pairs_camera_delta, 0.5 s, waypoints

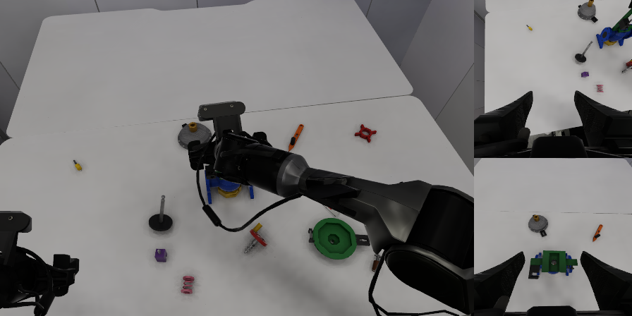R -22 -21 686, -11 -11 99, 99 -13 9, 98. L -295 169 517, 0 13 99, 100 0 -1, 72. Camera 688, 0 -60 -80

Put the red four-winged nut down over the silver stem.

R: position x=+2 y=-6 z=-5 rotation rx=+0.2 ry=+0.5 rz=+1.0 grip=+1 | L: position x=+0 y=+0 z=+0 rotation rx=+0.1 ry=-0.6 rz=-0.2 grip=+1
